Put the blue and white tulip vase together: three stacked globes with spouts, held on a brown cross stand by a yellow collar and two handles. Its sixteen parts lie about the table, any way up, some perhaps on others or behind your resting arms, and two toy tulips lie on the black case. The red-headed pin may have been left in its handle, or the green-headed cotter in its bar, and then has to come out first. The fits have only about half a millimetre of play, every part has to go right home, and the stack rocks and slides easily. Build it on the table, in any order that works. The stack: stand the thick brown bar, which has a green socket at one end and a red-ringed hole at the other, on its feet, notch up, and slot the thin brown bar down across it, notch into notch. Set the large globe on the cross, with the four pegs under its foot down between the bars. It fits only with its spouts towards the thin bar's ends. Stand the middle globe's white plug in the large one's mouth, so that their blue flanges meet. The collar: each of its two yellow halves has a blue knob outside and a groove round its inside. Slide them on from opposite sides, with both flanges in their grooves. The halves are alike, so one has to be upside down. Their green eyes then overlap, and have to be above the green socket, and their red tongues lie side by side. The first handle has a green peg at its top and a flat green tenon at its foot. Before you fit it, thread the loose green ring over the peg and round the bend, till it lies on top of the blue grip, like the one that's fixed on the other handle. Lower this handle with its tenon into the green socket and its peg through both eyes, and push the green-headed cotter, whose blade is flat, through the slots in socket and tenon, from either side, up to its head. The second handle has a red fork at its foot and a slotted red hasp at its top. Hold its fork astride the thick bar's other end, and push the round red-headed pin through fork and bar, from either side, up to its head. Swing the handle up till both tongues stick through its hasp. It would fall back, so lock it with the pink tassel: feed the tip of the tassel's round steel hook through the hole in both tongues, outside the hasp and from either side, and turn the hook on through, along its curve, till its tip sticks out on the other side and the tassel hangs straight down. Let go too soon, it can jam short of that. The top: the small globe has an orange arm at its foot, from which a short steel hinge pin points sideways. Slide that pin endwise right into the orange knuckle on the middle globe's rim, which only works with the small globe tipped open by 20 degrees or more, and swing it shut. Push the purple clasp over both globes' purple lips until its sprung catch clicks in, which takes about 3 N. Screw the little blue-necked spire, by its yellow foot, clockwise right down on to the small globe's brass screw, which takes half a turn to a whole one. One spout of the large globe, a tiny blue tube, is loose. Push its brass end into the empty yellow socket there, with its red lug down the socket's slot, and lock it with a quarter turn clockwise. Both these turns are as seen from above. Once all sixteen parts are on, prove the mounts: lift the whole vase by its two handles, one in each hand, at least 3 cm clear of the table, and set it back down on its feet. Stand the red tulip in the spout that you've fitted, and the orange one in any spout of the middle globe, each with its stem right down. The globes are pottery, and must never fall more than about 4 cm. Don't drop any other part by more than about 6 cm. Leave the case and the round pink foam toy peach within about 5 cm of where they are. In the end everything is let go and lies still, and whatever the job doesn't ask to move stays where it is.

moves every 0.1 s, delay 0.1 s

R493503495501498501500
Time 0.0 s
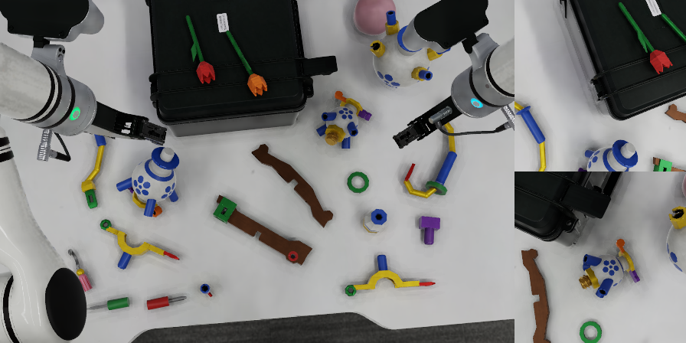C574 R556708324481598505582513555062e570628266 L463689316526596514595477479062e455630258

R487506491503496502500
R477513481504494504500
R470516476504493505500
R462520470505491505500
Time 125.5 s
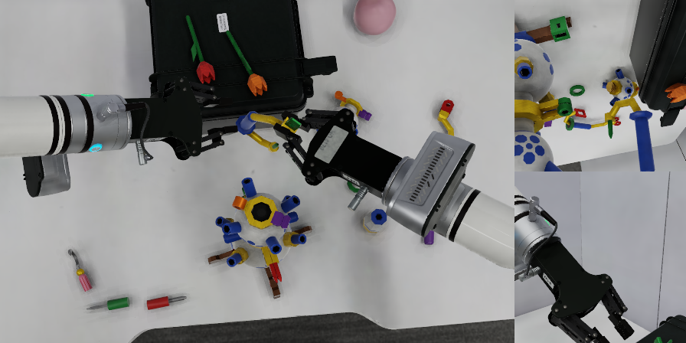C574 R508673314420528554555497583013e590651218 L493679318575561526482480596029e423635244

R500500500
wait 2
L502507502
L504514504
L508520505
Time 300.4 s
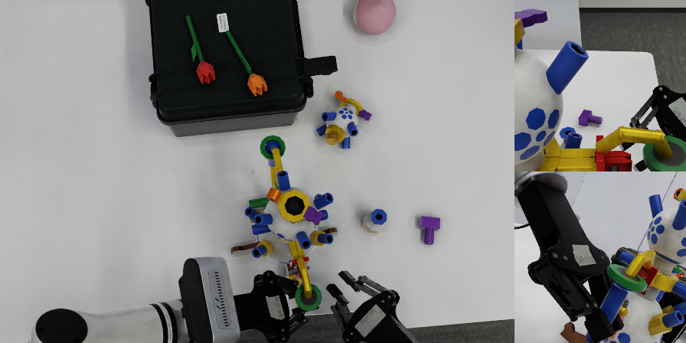C574 R528718274439525575562456565021e583648190 L519715267583552519523499403014e415638230

L496500500
L496500500500498500490
L495500500
L495500500500498500490
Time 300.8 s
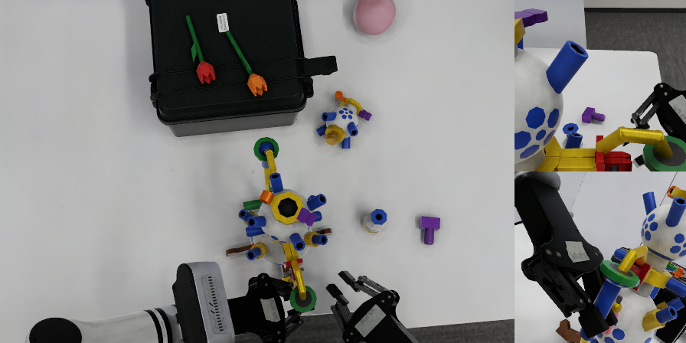C574 R528718274439525575562456565021e583648190 L518715267583552521525499403014e414638227

L497500501
L497500501
L496500501500498500490
L496500500
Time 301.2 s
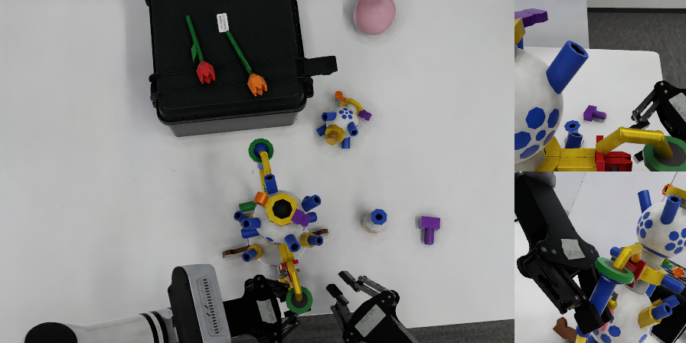C574 R528718274439525575562456565021e583648190 L517715267582552522526499404014e413638226

L496500500
L497500501
L497500501
L497500500500498500490
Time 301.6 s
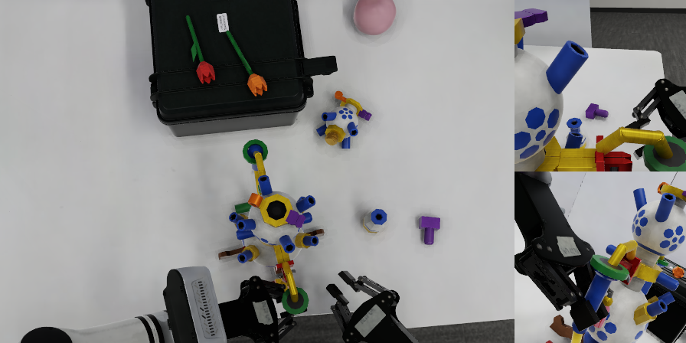C574 R528718274439525575562456565021e583648190 L515715266582552523528499404014e412638224

L496500500e498502491
L497500500
L498500501
L498500501500499500490
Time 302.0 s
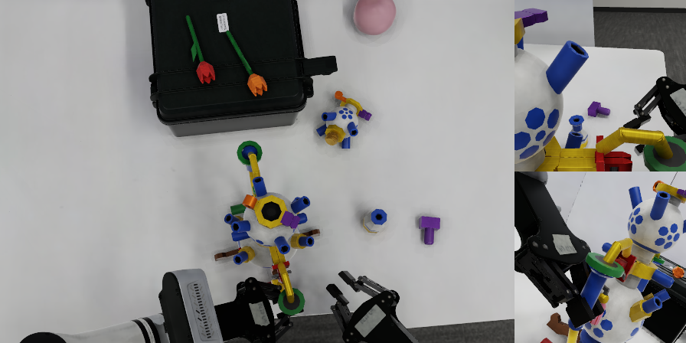C574 R528718274439525575562456565021e583648190 L514715266582552525529499404014e412638222

L497500500
L496500500500498500490
L497500501
hold
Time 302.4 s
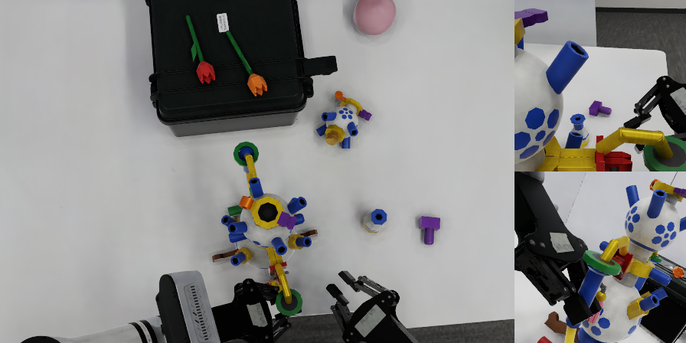C574 R528718274439525575562456565021e583648190 L514715266581552526531499405014e411638221

hold
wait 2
R503500507500498498500 L500500501
R506501513500495496500 L501500500
R511501523500492492500 L501500500500500500517
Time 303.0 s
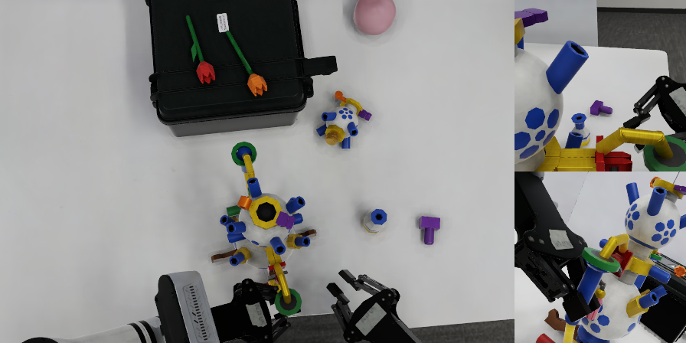C574 R529718275438526574560456566021e585648191 L513715266581552526531499405014e411639221

R514503528500490490500 L501500499500500500517
R520502537501488486500 L501500499500501500514
R522504542501487483500
R524502547503488481500 L495498497
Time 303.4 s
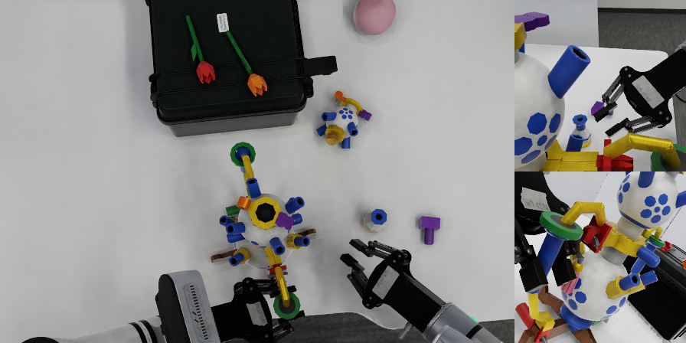C574 R534720287433537565543449574021e596647201 L514715266581552526531499405029e411638221

R523502547504490480500 L489495496
R523501547506493480500e514492534 L483492494
R522501546507495480500e507494529 L481490494
R517502538507498482500 L488495495
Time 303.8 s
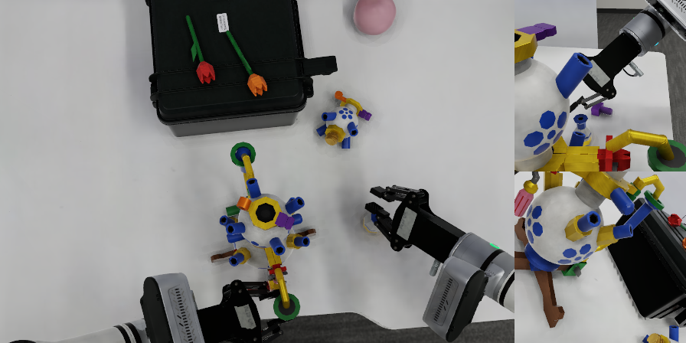C574 R543722305438551560518436574021e604644217 L509712265581552526531500405029e408636219

R515500535508499485500 L495500497
R512501528507500488500 L500501498
R511501525506501490500
R505500519505501493500
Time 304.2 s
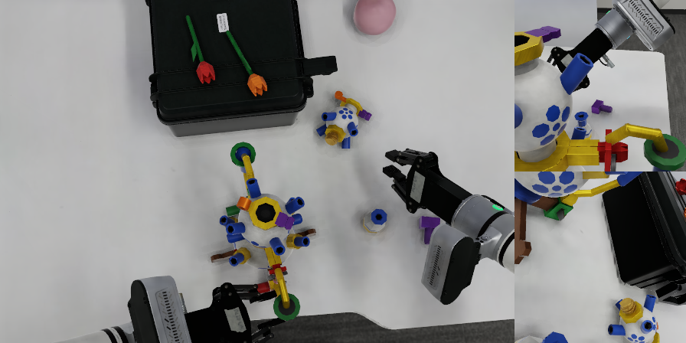C574 R549723318448556565503426567021e604643224 L507711264581552526531499405029e406634218

R505500516503501494500
R501500508501500497500
R500498504
R501499502
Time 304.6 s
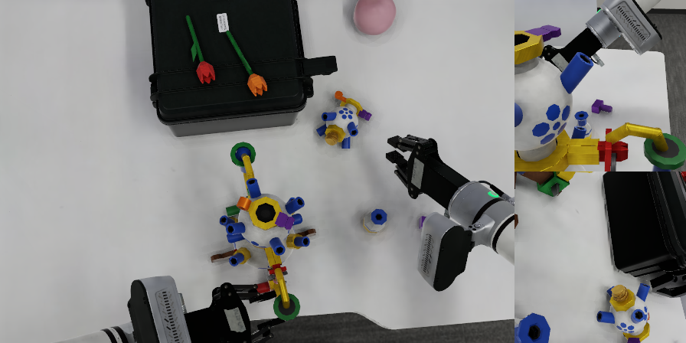C574 R551723322452557567498423564021e603643226 L507711264581552526531499405029e406634218

hold
hold
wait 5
R493502503
R487504506
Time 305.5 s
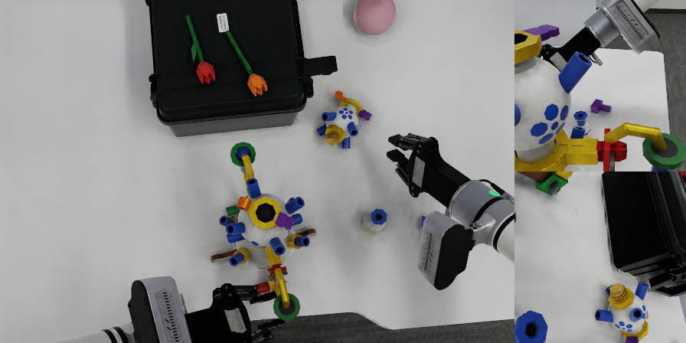C574 R551723323453557567498423564021e602644227 L507711264581552526531499405029e406634218

R479506509
R476508511
R476509512
R477510512
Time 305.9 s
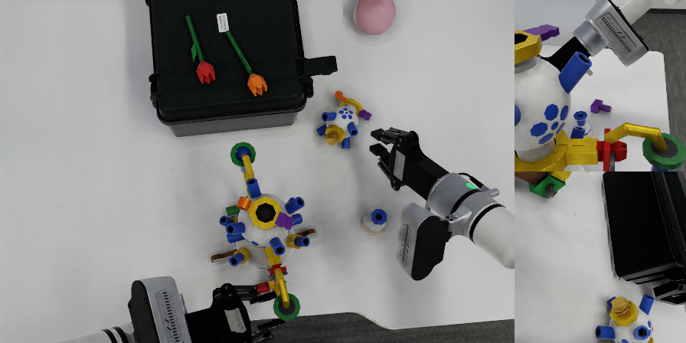C574 R544726327453557567498423564021e596646230 L507711264581552526531499405029e406634218

R481510511
R483509509
R487507507
R489506506
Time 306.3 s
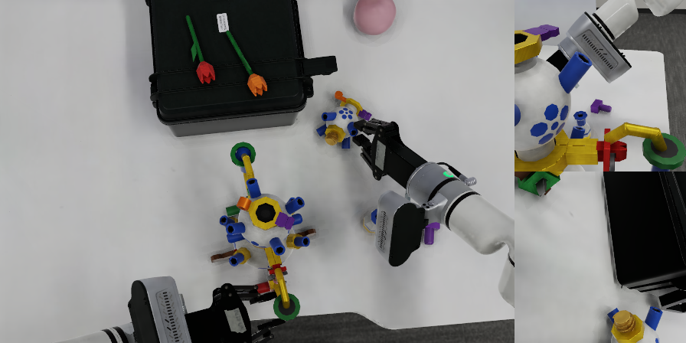C574 R539730331453557568498423564021e588648235 L507711264581552526531499405029e406634218

R492503503
R494500500
R497499499500500501479
R499500500501500500479
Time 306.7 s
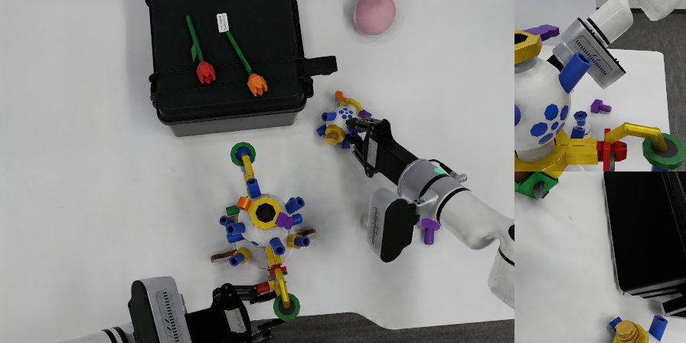C574 R537731332453557567498423564017e584648237 L507711264581552526531499405029e406634218

R500500500500500500488
R498500499499500501488
R499500500500500500488
hold
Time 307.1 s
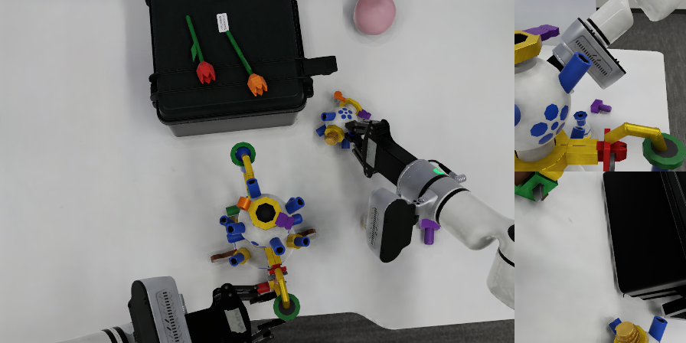C574 R537731332452557567499423564013e584648237 L507711264581552526531499405029e406634218

hold
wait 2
R504490499 L494498503501497498500
R507480499 L488495506502494496500
R528474502 L478494509503491493500
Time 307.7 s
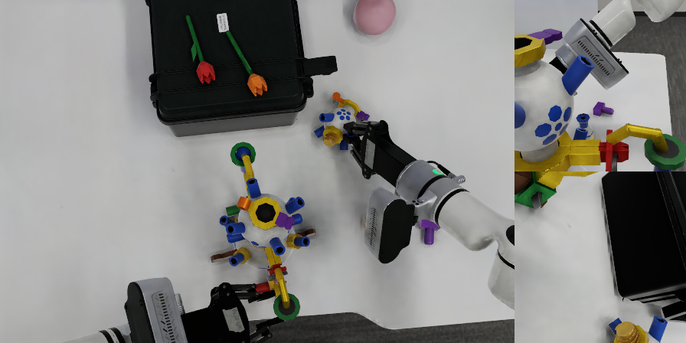C574 R536729331452557567500424565013e587647237 L506710265582550528532501405029e406635215

R545476503 L474491511504489491500
R551471508499497500490 L471492511504488491500
R545463512496493502490 L473490511504488490500
R529452517493491503490 L476492510503490491500
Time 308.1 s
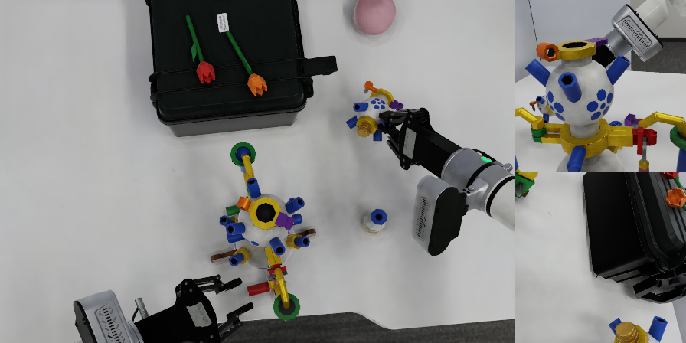C574 R549718333449557564499425566013e602639238 L495707269582538543545503411029e410638200

R513446516491491504490 L480492509503491492500
R495441513490491504490e516455531 L485493508503493494500
R487443509489493503490e509458528 L488495506502495496500
R477447502489492502490 L493497503501497498500
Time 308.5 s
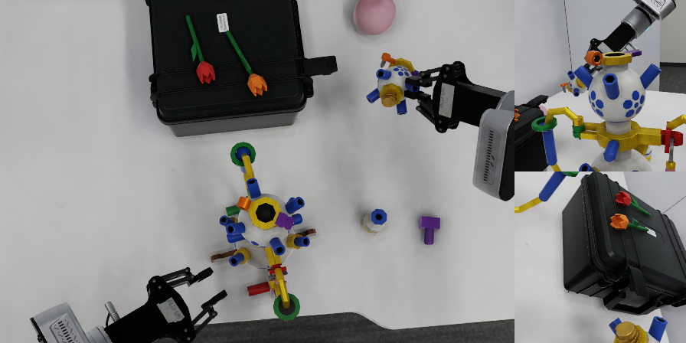C574 R552699337439562548498437578013e610622250 L488704272580528553555503416029e414640194

R474448500488493502490 L497499501e505502496
R473447501488495502490
R472446501488495502490
R472450497486497502490
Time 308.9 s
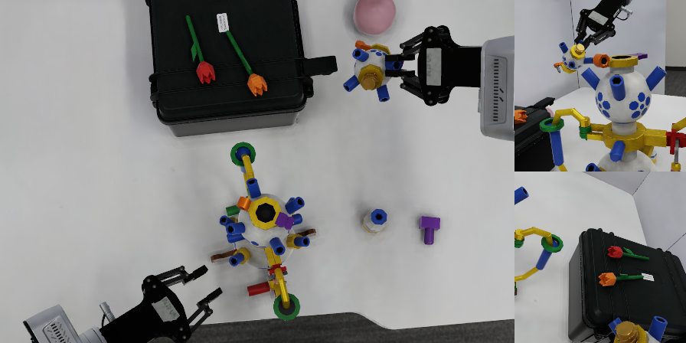C574 R541679335433568530494454589013e608606261 L487704272579527555556503417029e415641193

R470452493485498502490
R469456487484499501490
R470459484484502500490
R469462480483503499490e483478511
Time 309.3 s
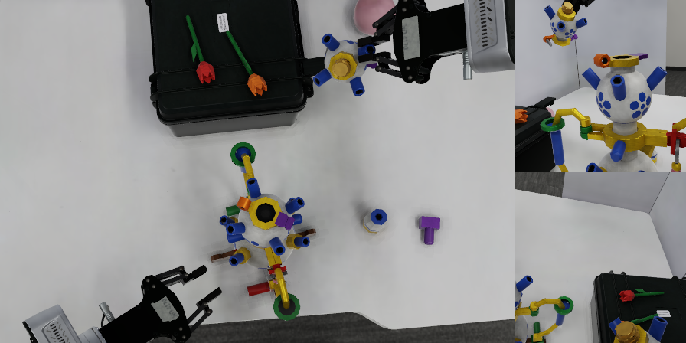C574 R529662330432572513495478597013e600594269 L486704272579527555556503418029e415641193

R469463478483503498490e481480510
R471470476482504497490
R471472475482505497490
R473479474480506497490
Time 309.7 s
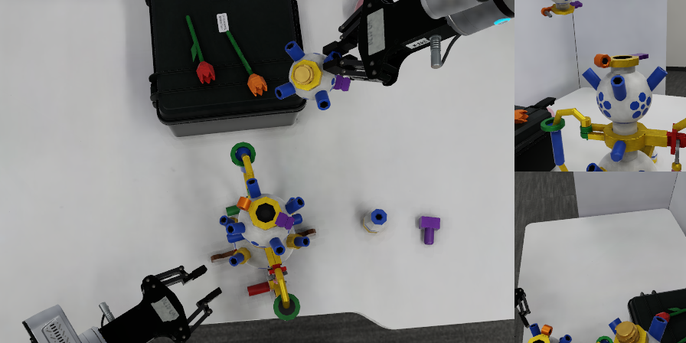C574 R520650322435576500502501600013e593586273 L486704272579527555556503418029e415641193

R476487473478507496490
R484504473477508495490
R488514474478508495490
R489526477482507495490
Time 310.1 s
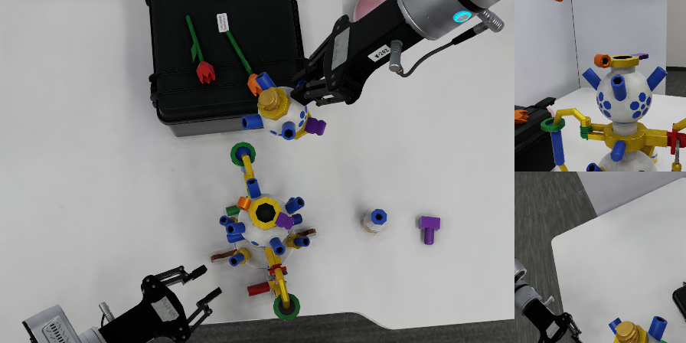C574 R511646310440578482517535592013e581583276 L486704272579527555557503418029e415641193

R484529478487505497490
R484530482493502499490
R486529485
R491524488
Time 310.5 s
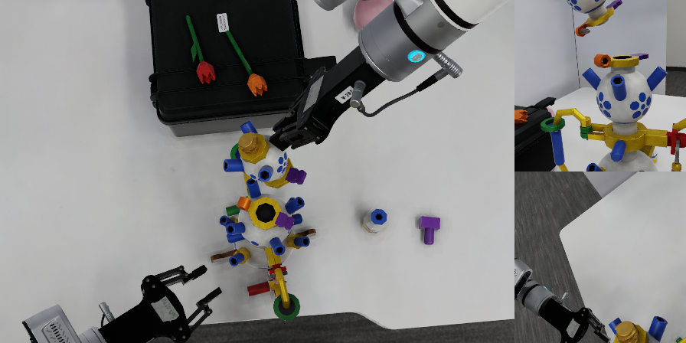C574 R506657302442577474524547585013e577589277 L486704272579527555557503418029e415641193

R496519490
R499510495
R500504498e503507499
Re502505499
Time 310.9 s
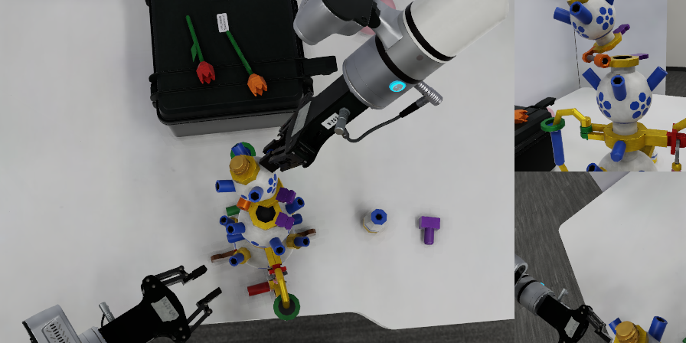C574 R504663300441577474524547585013e579592277 L486704272579527555557503418029e415641193

R502503497
R501501498
hold
hold
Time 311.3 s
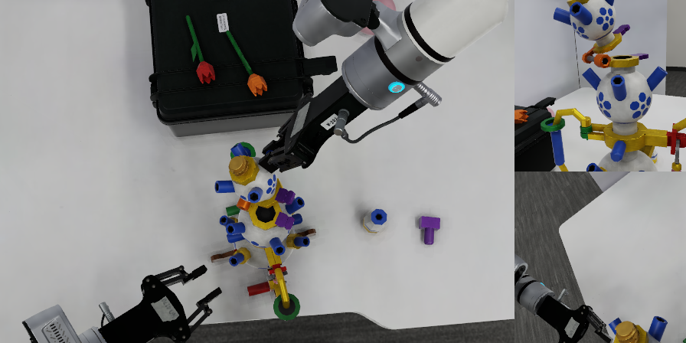C574 R504664299442577473524548585013e580593276 L486704272579527555557503418029e415641193

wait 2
R501500499
R501501499501501499490
R500501498
R500500499
R500500498
R500500497
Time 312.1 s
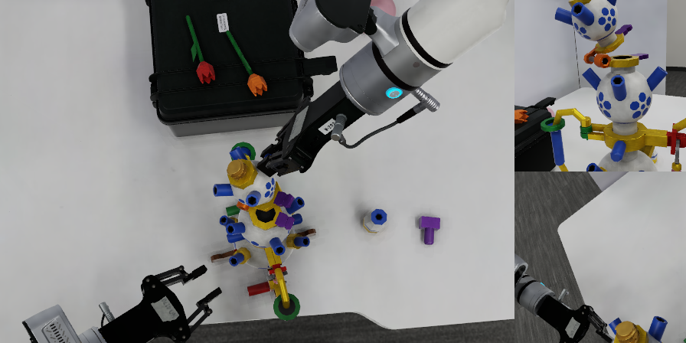C574 R503664298442577474525547585013e581592276 L486704272579527555557503418029e415641193

R500500497
R500500498
hold
hold
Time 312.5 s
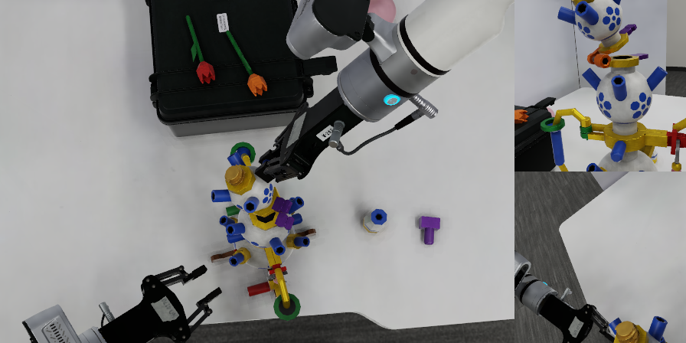C574 R503664297442577474525547585013e582592276 L486704272579527555557503418029e415641193

hold
hold
R500501498
R498501495500499500490
R498500494
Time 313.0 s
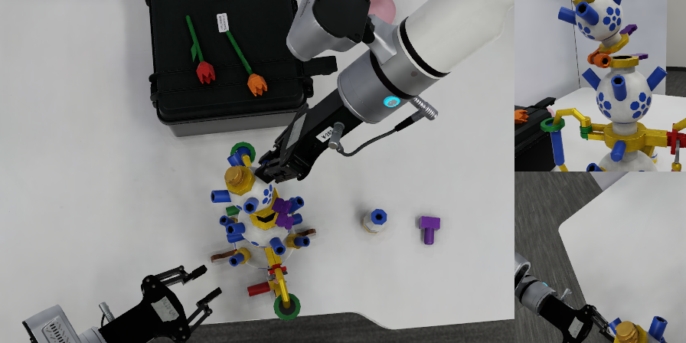C574 R503664296442577474525547585013e583592276 L486704272579527555557503418029e415641193

R497500494
R498500496
hold
hold
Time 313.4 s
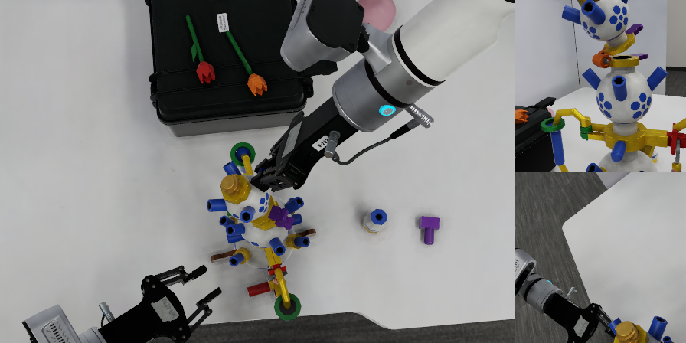C574 R502664294442577474524547585013e584592276 L486704272579527555557503418029e415641193

hold
R503501499502499505490
R506502498504499509490
R508503498504501511490
R508502498504501511490
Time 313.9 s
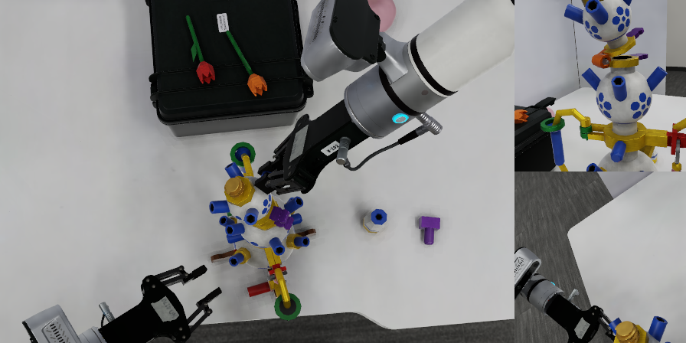C574 R503664294436573476519545587013e590595274 L486704272579527555557503418029e415641193

R508503498504501511490
R507503498504501511490
R507504497504501511490
R506504497504501510490
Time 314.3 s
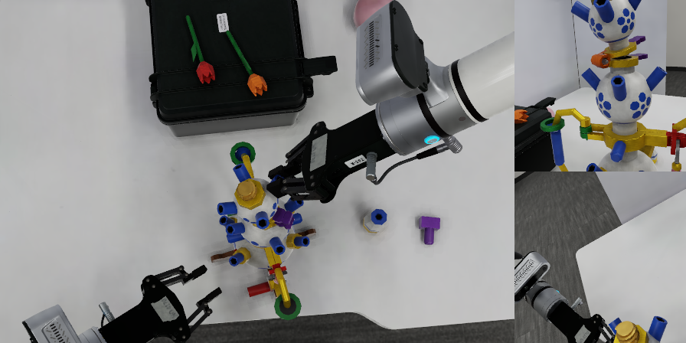C574 R506665293425564480511542590013e600602268 L486704272579527555557503418029e415641193

R506504497503501510490
R505504496504501511490
R505505496503501511490
R504505496503501511490
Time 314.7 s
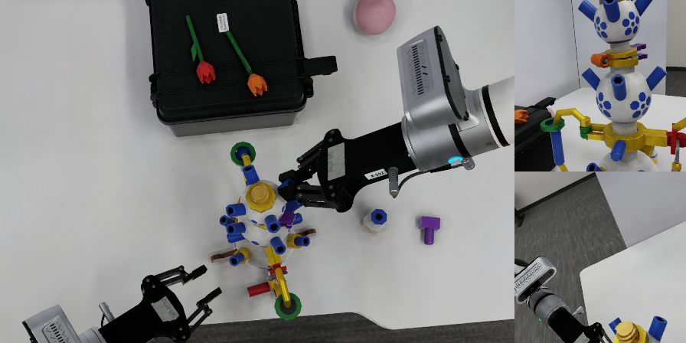C574 R508666292417553484506537593013e605609262 L486704272579527555557503418029e415641193

R502503498501500506490
R500501498
hold
hold
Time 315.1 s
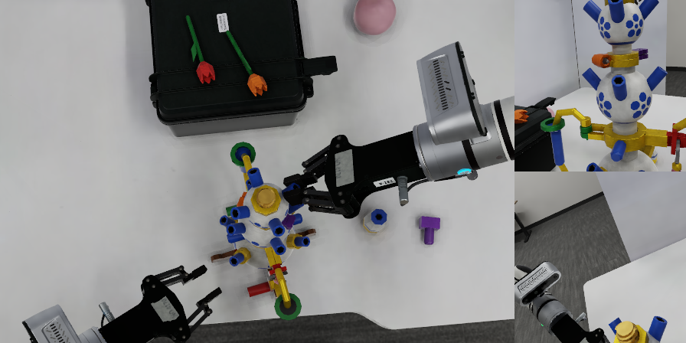C574 R509667292413547485504536593013e607614259 L486704272579527555557503418029e415641193

hold
R499500500500500500514
R499500500500500500511
R505497500500500500508
R511494501
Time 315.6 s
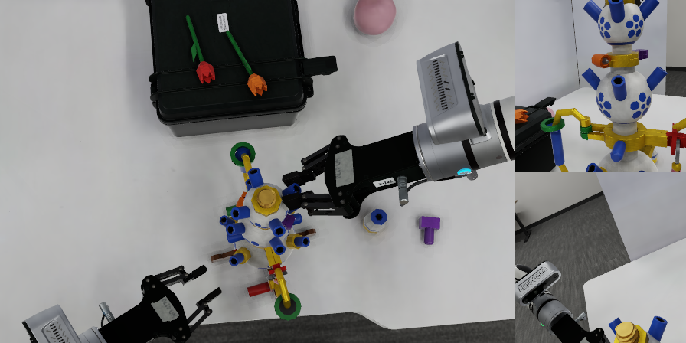C574 R509667291413547485503536593023e607614259 L486704272579527555557503418029e415641193

R518491503
R521490504
R521495498499502497500
R519500492497503495500
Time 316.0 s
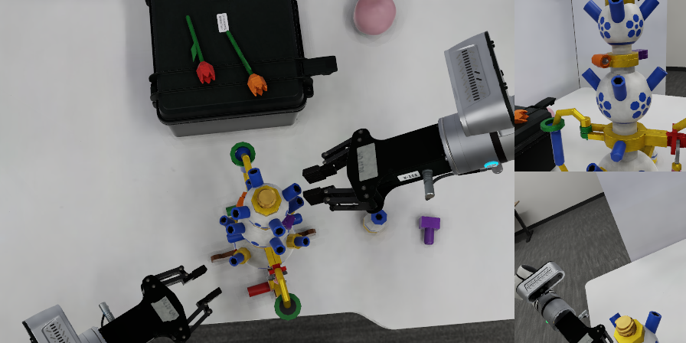C574 R515664292413547485504536593023e610611258 L486704272579527555557503418029e415641193

R525503484496505491500
R530505480495506489500
R538506475494507486500e527474472
R542506473494509485500
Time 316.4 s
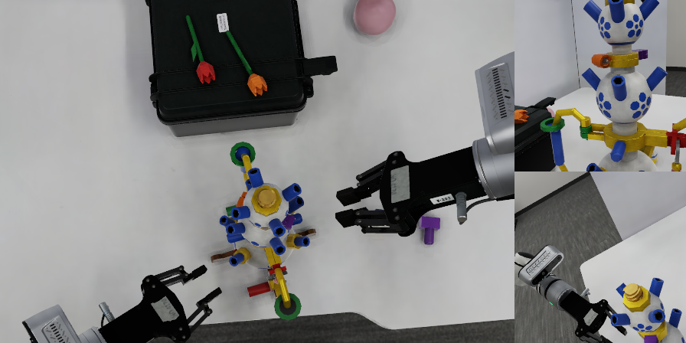C574 R525664285419557487515542590023e618603251 L486704272579527555557503418029e415641193

R544507472494510484500
R545509473494511483500
R542511477494511483500
R541514478494513482500
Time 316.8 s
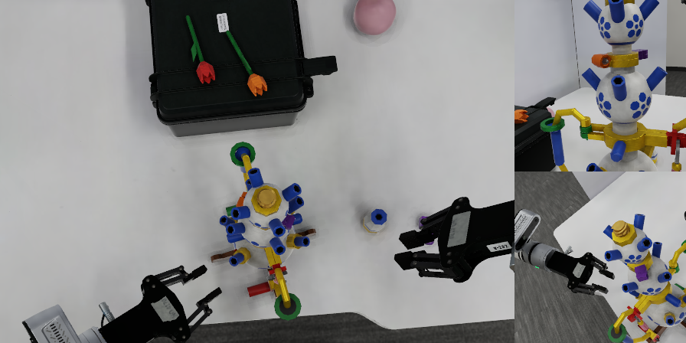C574 R541667274432573492537544582023e626590240 L486704272579527555557503418029e415641193

R537517483494514482500
R535519486494515482500
R531521492496515482500
R528522494497515483500
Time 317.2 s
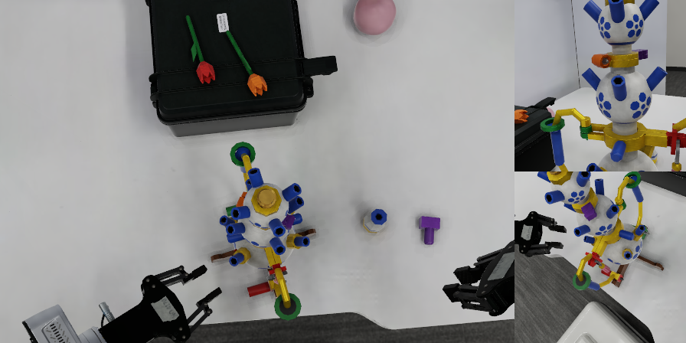C574 R556676267451587496565539565023e627577235 L486704272579527555557503418029e415641193

R524524498497516485500e496497509
R522526501496516486500e496507515
R517532502495516488500
R513534505496516489500
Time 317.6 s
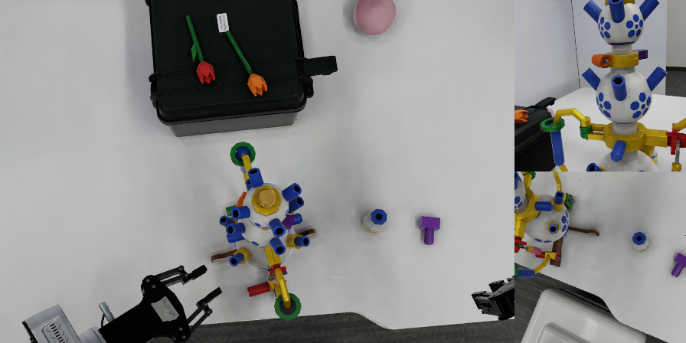C574 R568687266472596500588525541023e625576239 L486704272579527555557503418029e415641193

R507536512497515490500
R502539517496515491500
R494541522497514492500
R489542524497513493500e478551530
